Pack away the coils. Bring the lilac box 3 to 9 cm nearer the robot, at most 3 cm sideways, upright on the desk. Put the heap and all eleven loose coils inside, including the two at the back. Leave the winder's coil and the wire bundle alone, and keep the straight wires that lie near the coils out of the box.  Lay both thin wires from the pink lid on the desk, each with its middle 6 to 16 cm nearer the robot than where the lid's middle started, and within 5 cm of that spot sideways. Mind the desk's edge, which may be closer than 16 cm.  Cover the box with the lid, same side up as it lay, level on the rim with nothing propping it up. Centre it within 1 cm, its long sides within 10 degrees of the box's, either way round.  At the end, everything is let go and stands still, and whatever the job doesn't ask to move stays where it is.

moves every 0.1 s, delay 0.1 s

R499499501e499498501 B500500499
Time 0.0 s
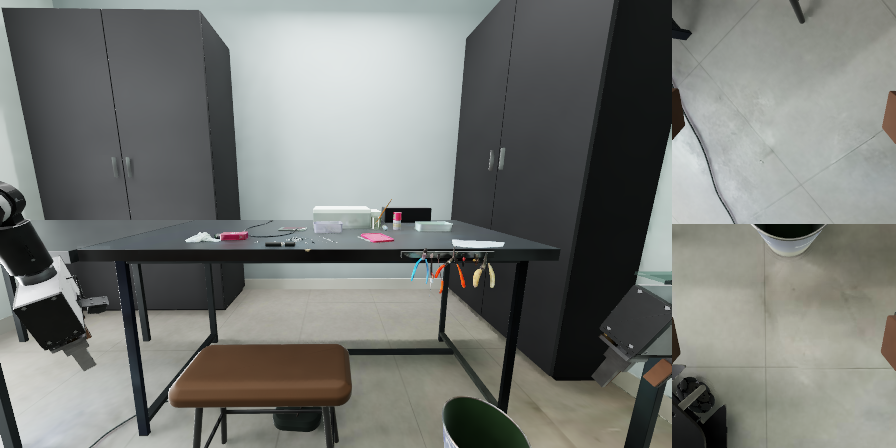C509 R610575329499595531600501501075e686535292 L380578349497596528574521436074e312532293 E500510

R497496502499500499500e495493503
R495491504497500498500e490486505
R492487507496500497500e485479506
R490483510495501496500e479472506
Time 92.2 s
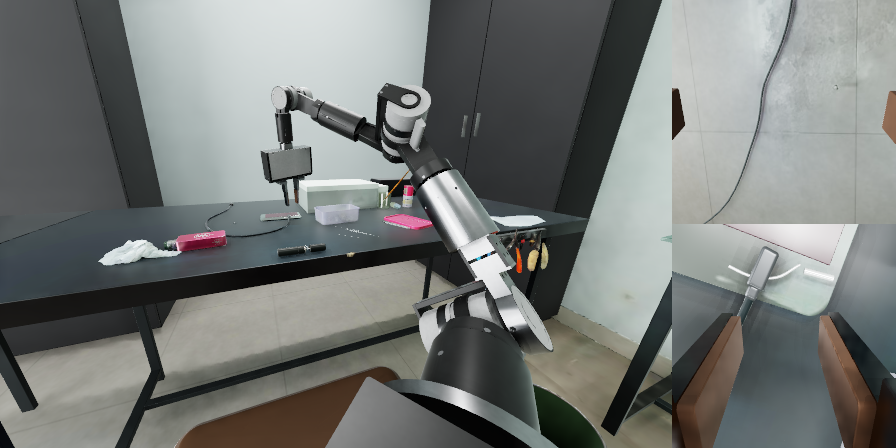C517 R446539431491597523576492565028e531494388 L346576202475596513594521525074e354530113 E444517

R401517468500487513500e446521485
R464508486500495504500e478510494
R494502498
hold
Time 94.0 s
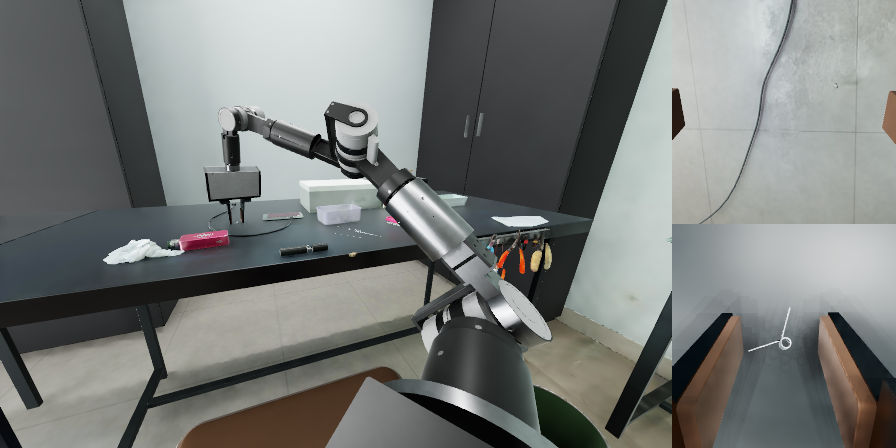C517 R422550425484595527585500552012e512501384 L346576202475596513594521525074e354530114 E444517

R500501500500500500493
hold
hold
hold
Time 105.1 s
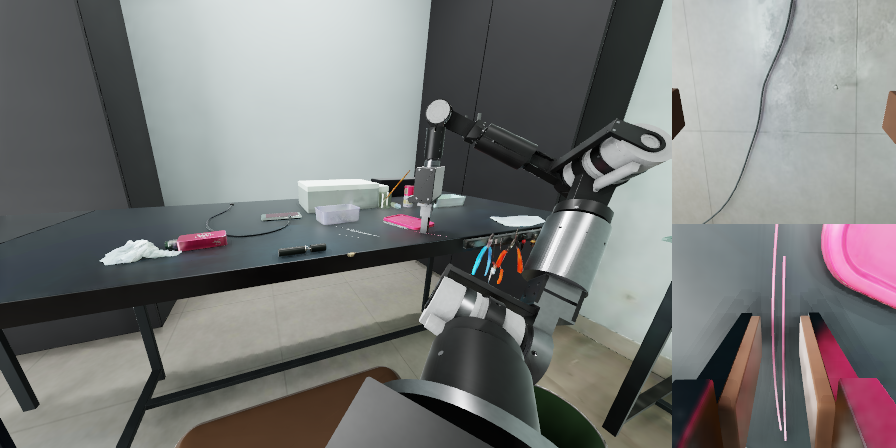C517 R562549401500600500555500583014e631510373 L346576202475596513594521525074e354530114 E444517

R502483510500500500509
R501490506
R500498501
hold
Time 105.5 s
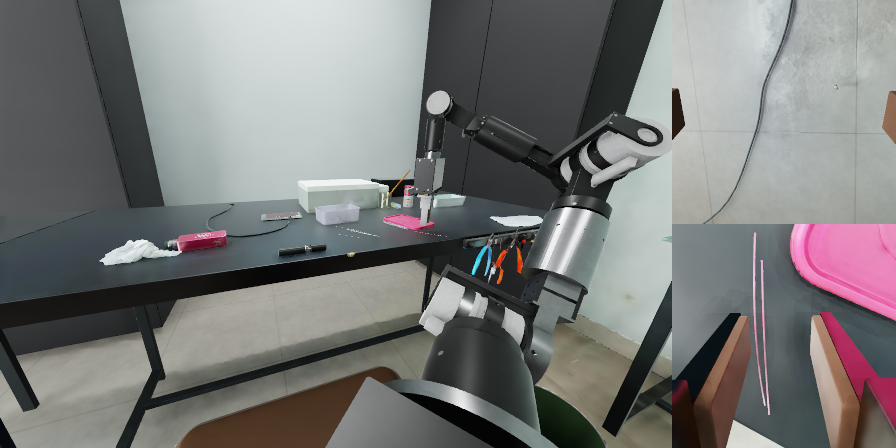C517 R563545403500600500555500583022e630508373 L346576202475596513594521525074e354530114 E444517

hold
R499499509500503501500e498499502
R501498532499511502500e492496507
R506499555499521501500e486493512
R513502566500526499500e482492515
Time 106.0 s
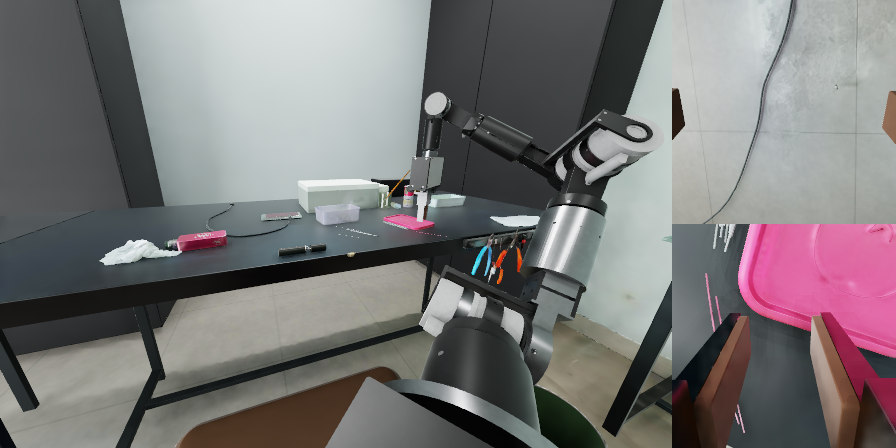C517 R564544417498600500569501573022e627507375 L346576202475596513594521525074e354530114 E444517

R517504561500524498500e483494514
R514504540500516499500e489496510
R507502515500506500500e496499503
R501501502
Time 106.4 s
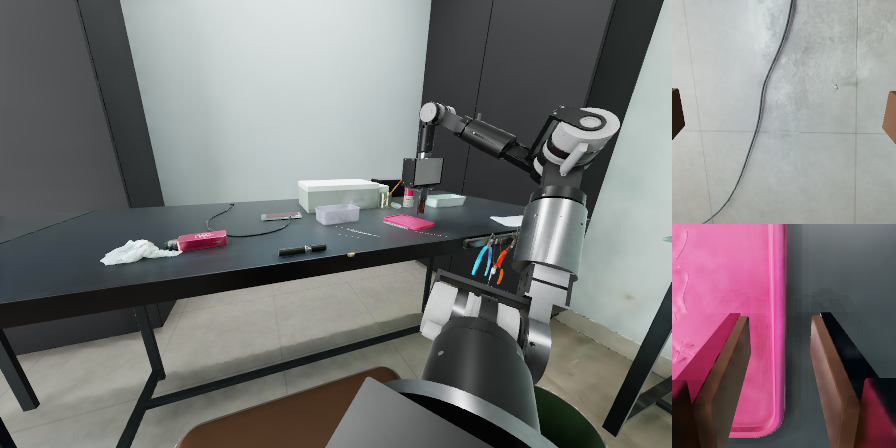C517 R569546434500600500584500554022e622505380 L346576202475596513594521525074e354530114 E444517

hold
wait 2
R499505498
R497511496
R498510498
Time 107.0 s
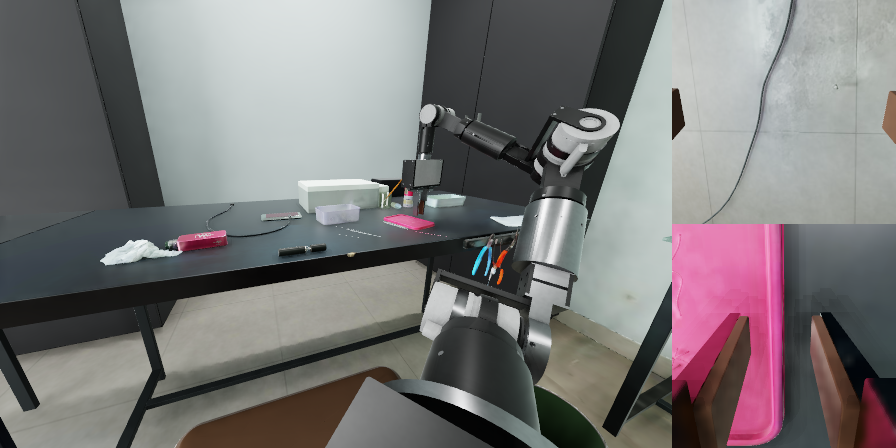C517 R569548434500600500584500554022e623506380 L346576202475596513594521525074e354530114 E444517

R500506500
R500505500
R500504500
R501502500500500500478
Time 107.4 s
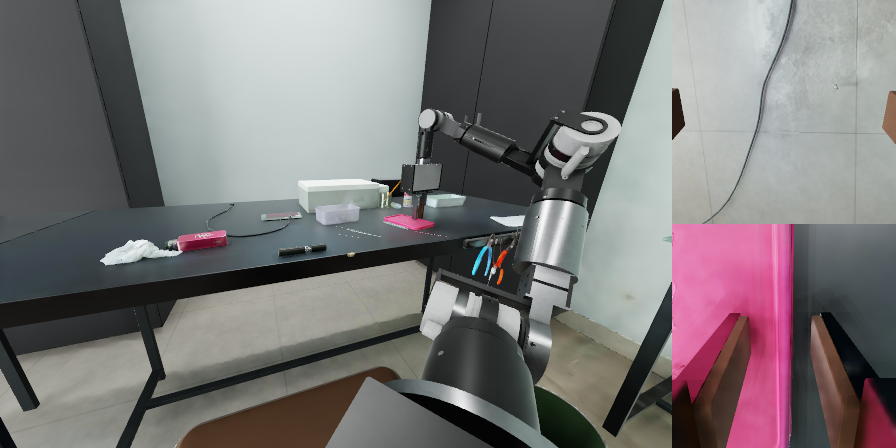C517 R569550434500600500584500555022e624507380 L346576202475596513594521525074e354530114 E444517

R500501500500500500478
hold
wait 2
R500495500
R500489500
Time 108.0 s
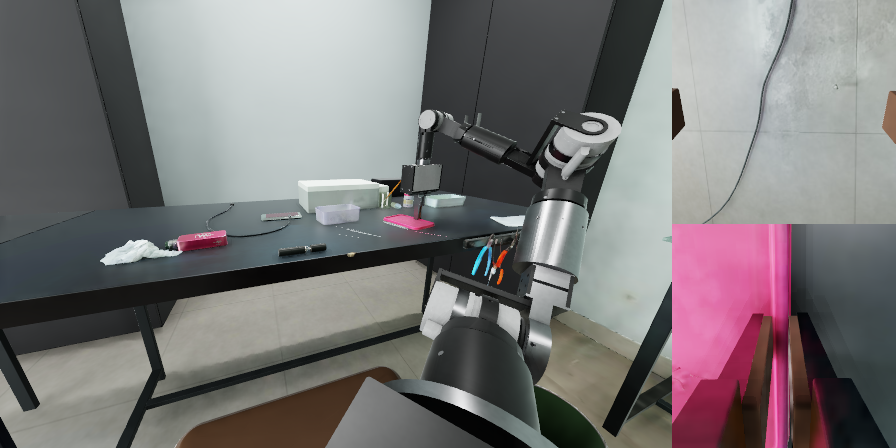C517 R569549434500600500584500554006e623505380 L346576202475596513594521525074e354530114 E444517

R500469500
R500452500
R499472501
R499495501
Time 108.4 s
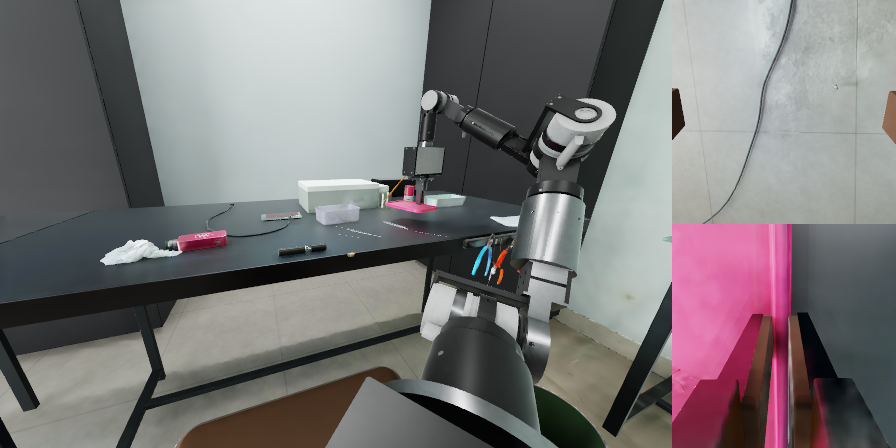C517 R569536434500600500584500554006e618501378 L346576202475596513594521525074e354530114 E444517

hold
hold
R498499500e498499500
R493497502500496500495e493496501
R486494504501490499495e487492503
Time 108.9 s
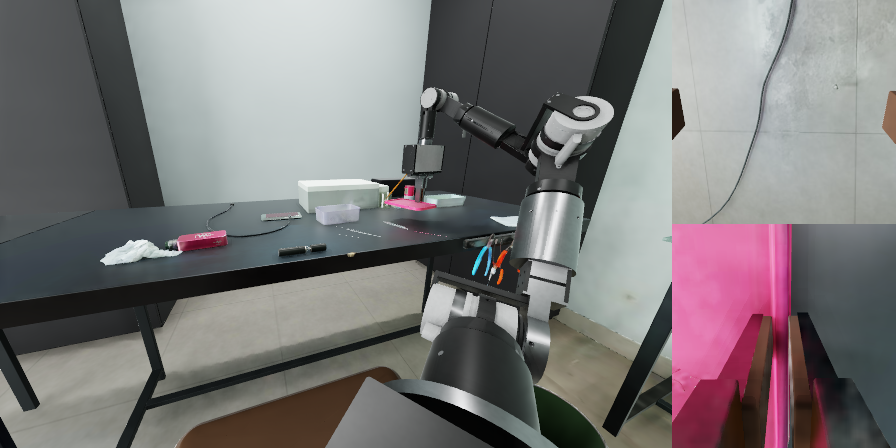C517 R567535434500600500582500557006e615499379 L346576202475596513594521525074e354530114 E444517

R479491506501486499495e481490505
R473490508501483499495e475488506
R467490509501480499495e470487507
R461491509501477499495e466488509
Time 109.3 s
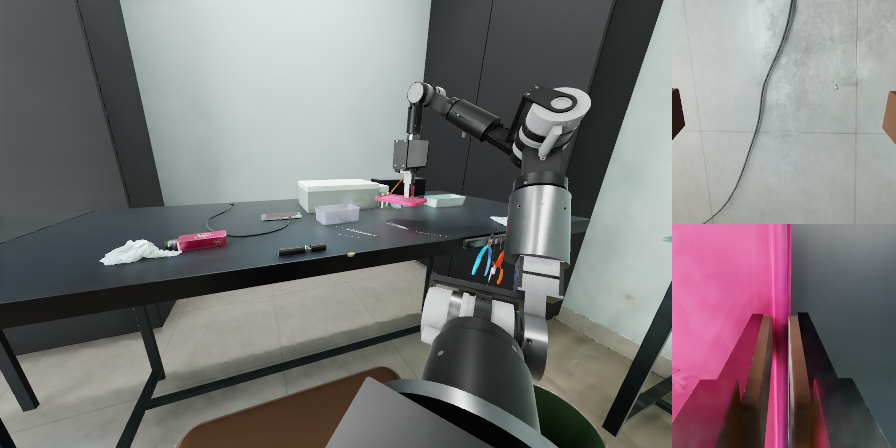C517 R556531437501600502564498576006e605494382 L346576202475596513594521525074e354530114 E444517

R456493509501475499495e462489510
R452495509500473499495e458490511
R449498509500472498495e455492512
R448502508500472498495e455495512
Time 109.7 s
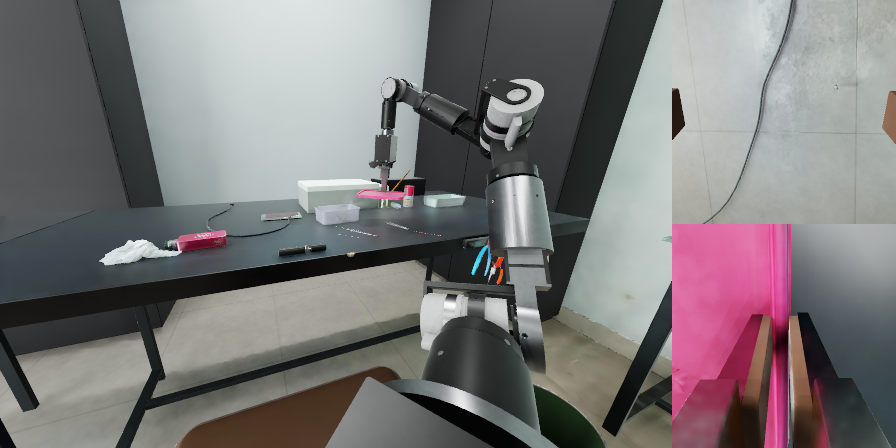C517 R535529441501600503527496596006e588490386 L346576202475596513594521525074e354530114 E444517

R446505506499472499495e455498512
R448508505499473499495e457501512
R451510504499475500495e460503511
R456511502498477500495e464505509
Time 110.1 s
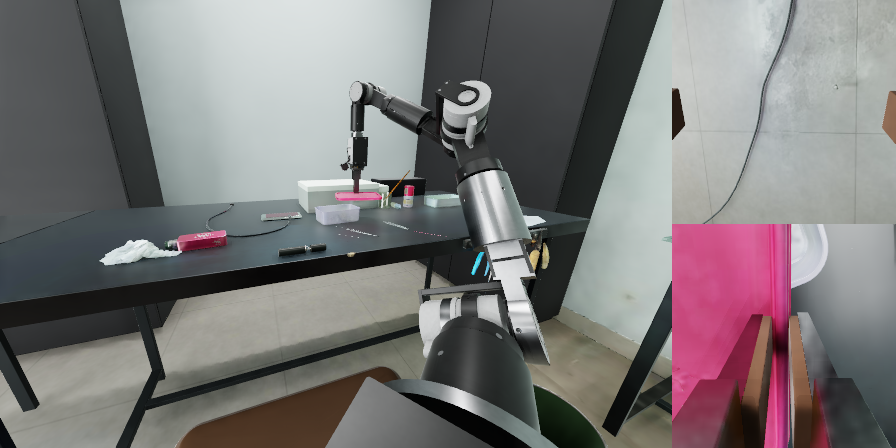C517 R513531444500600503486497599006e570490391 L346576202475596513594521525074e354530114 E444517

R462512501498480500495e468506508
R468511500499484500495e474506507
R478508500499489500495e481505505
R486505500499494500495e488503503
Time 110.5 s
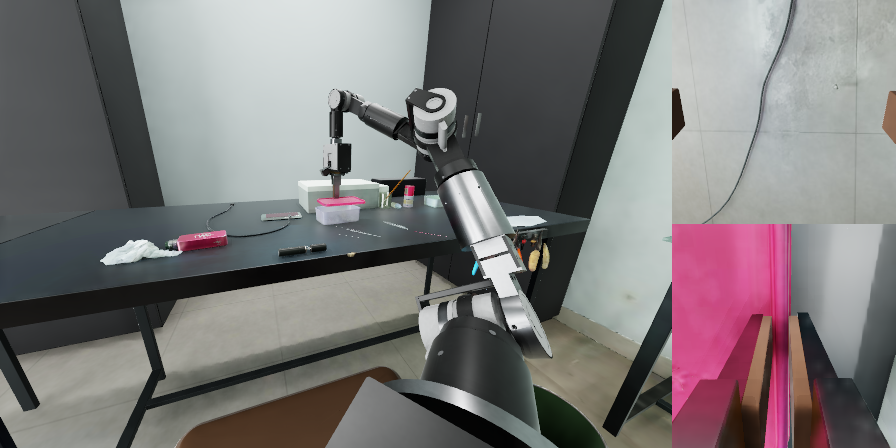C517 R499535444499600500461499592006e559492394 L346576202475596513594521525074e354530114 E444517

R495502500e496501501
hold
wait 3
R500505500
R501509500
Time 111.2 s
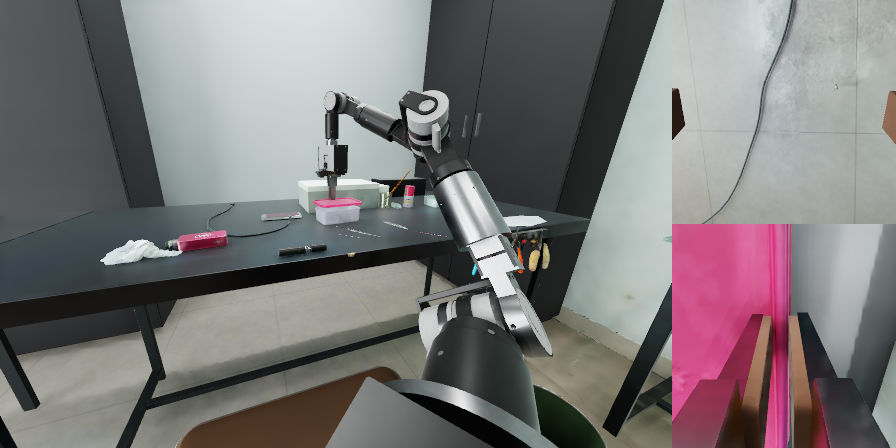C517 R498537444500600500459500591006e557493395 L346576202475596513594521525074e354530114 E444517

R501508500
R501505500
R500503500500500500514
R500501500500500500511
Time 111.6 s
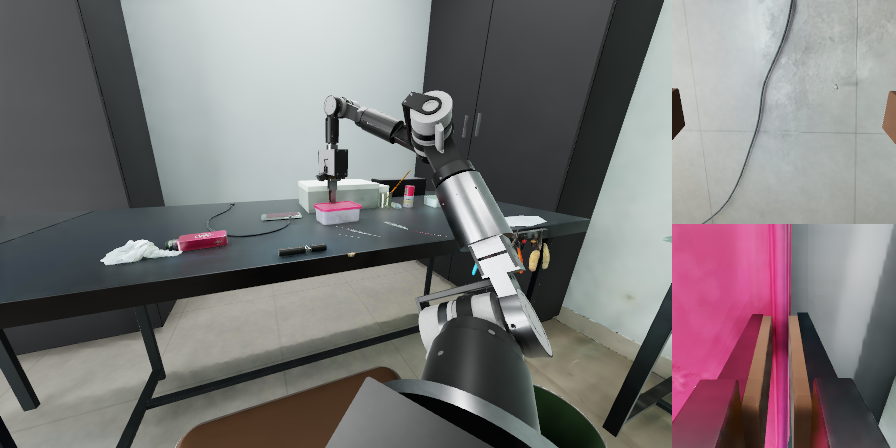C517 R498539444500600500459500591013e558493395 L346576202475596513594521525074e354530114 E444517

hold
hold
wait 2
R500492500
R500484500
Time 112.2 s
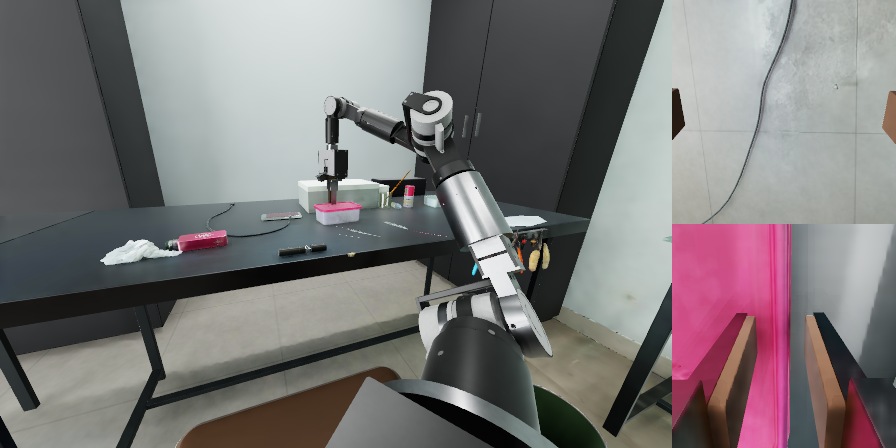C517 R498538444500600500460500591017e558492394 L346576202475596513594521525074e354530114 E444517

R504470487500500500523
R509458474500500500523
R510455472501500500507
R511456472
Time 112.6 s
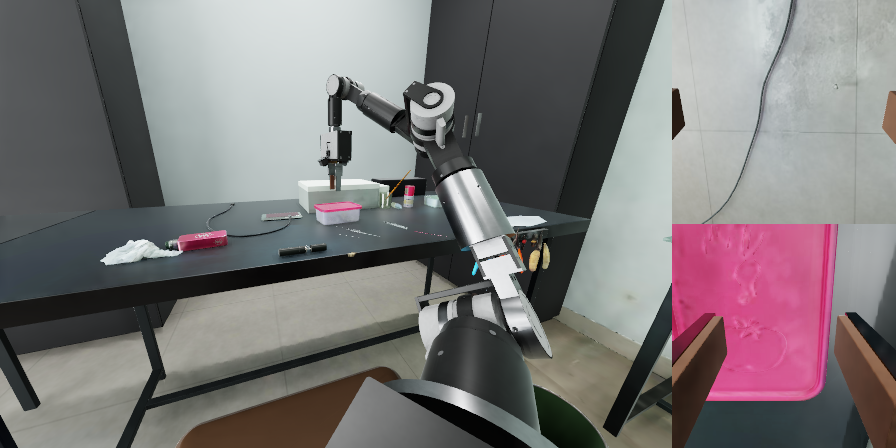C517 R501522435500600500460500592040e556489390 L346576202475596513594521525074e354530114 E444517

R505475484
R500495497
hold
hold
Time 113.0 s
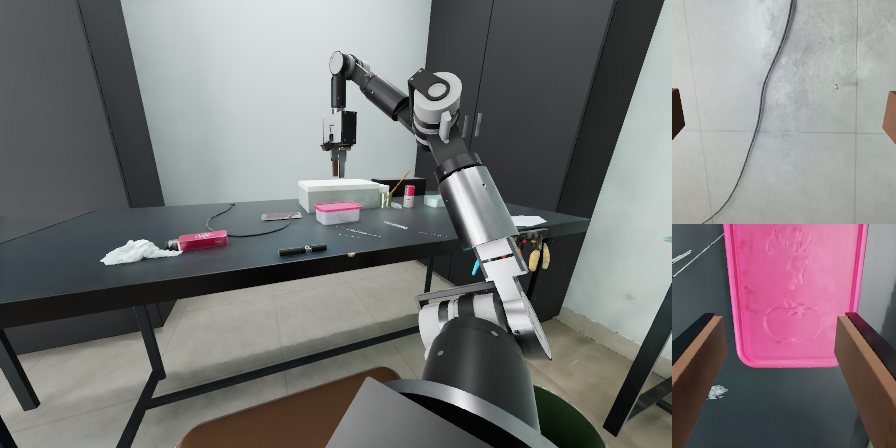C517 R503516431500600500460500592040e555486386 L346576202475596513594521525074e354530114 E444517

hold
hold
hold
hold
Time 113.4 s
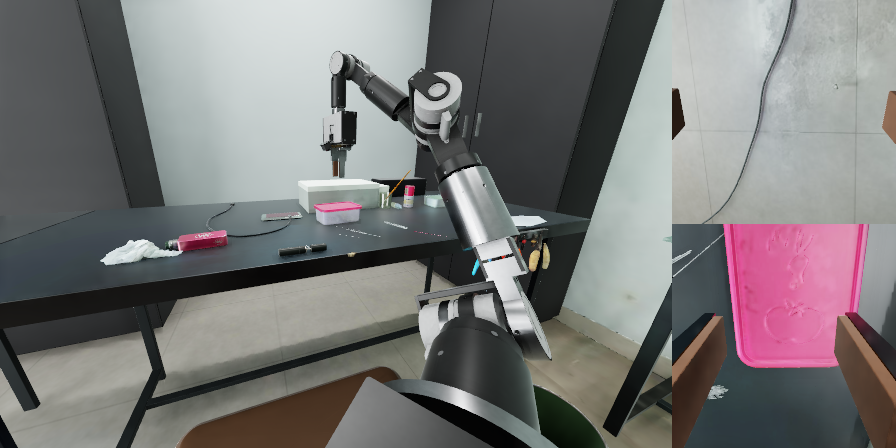C517 R503516431500600500460500592040e555486386 L346576202475596513594521525074e354530114 E444517

hold
hold
hold
hold
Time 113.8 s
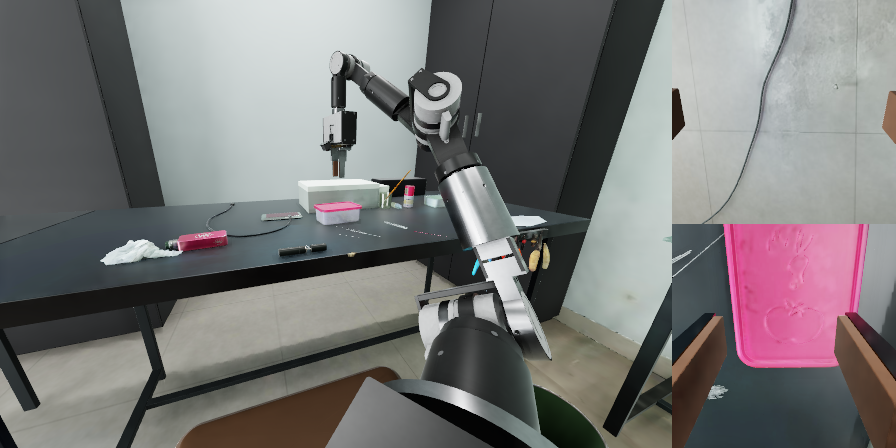C517 R503516431500600500460500592040e555486386 L346576202475596513594521525074e354530114 E444517

hold
hold
hold
hold
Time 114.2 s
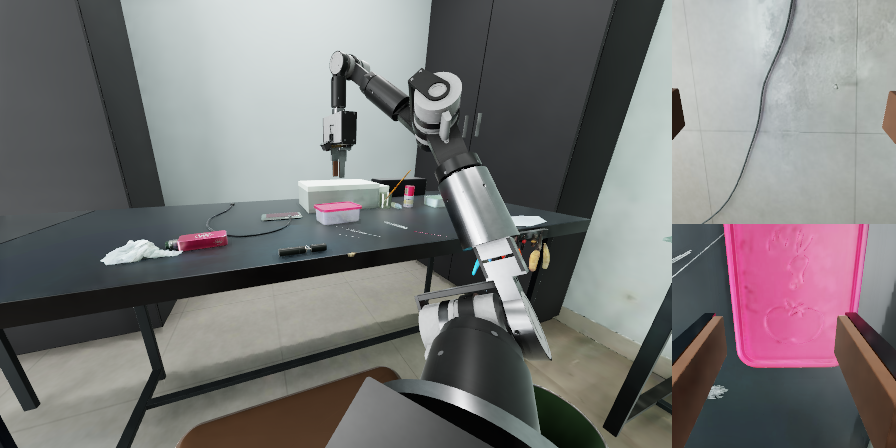C517 R503516431500600500460500592040e555486386 L346576202475596513594521525074e354530114 E444517

done
